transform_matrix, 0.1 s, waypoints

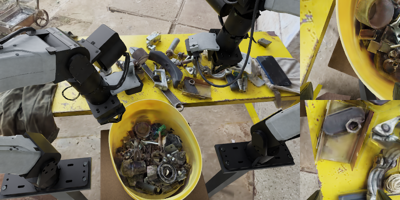R 234 -187 134, 14 2 -99, 99 -3 14, 43. L 135 110 90, 13 -26 -96, -93 -38 -2, 65. Camera -174 80 567, 56 -13 -82, -13 -99 6
right matrix: 0.027 0.989 0.143 0.234 0.999 -0.031 0.025 -0.187 0.029 0.142 -0.989 0.134; gripper: 0.043
left matrix: 0.354 -0.926 0.134 0.135 -0.887 -0.378 -0.265 0.110 0.295 -0.025 -0.955 0.090; gripper: 0.065

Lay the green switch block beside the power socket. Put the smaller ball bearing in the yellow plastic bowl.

right matrix: 0.009 0.988 0.152 0.212 1.000 -0.007 -0.009 -0.171 -0.008 0.153 -0.988 0.135; gripper: 0.044
left matrix: 0.300 -0.949 0.099 0.141 -0.906 -0.316 -0.281 0.120 0.298 -0.005 -0.955 0.092; gripper: 0.066
